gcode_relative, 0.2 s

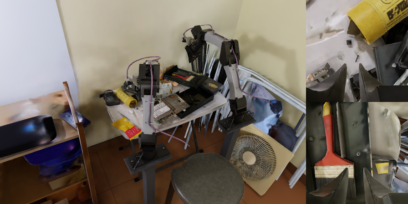R 512 -295 151, 51 15 -85, 26 -96 -1, 21. L 351 174 90, 32 50 -81, 91 -39 12, 17. Camera -639 590 930, 69 -35 -63, -45 -89 0

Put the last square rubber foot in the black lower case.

T2 G91 G1 X0.6 Y4.2 Z-9.7 A0.7 B0.0 C1.3 S17.6
